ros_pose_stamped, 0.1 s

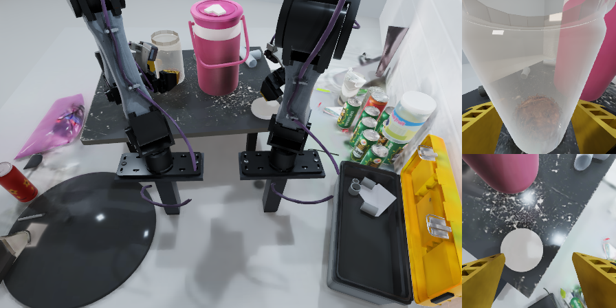R 240 -170 277, 39 33 -86, 65 -76 0, 92. L 354 167 273, 68 -72 -9, -73 -69 0, 85. Camera -409 2 749, 64 -4 -76, -4 -100 2
right_pose: {position: {x: 0.2399, y: -0.1704, z: 0.2773}, orientation: {x: -0.904, y: -0.334, z: -0.252, w: 0.092}}
right_gripper: {position: 0.0924}
left_pose: {position: {x: 0.3539, y: 0.1671, z: 0.2735}, orientation: {x: 0.678, y: -0.291, z: 0.620, w: 0.268}}
left_gripper: {position: 0.0852}

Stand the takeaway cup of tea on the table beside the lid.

right_pose: {position: {x: 0.2546, y: -0.1997, z: 0.2820}, orientation: {x: -0.930, y: -0.268, z: -0.239, w: 0.083}}
right_gripper: {position: 0.0930}
left_pose: {position: {x: 0.3374, y: 0.1541, z: 0.2606}, orientation: {x: 0.676, y: -0.294, z: 0.603, w: 0.305}}
left_gripper: {position: 0.0453}
